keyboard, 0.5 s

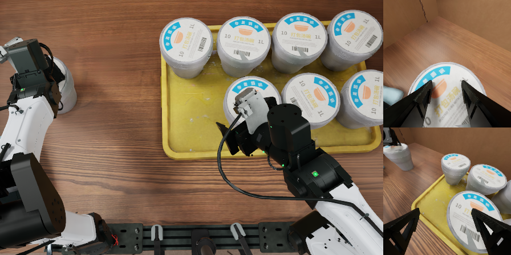R 95 696 251, -49 56 66, 79 -2 61, 93. L -405 749 386, -49 66 57, 76 1 65, 55. Camera 897, -1 95 30, 100 1 0

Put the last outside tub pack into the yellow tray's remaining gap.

R> a53 f3 w12 k1 q6 L> d1 r19 s1 i3 q1 j1 x1
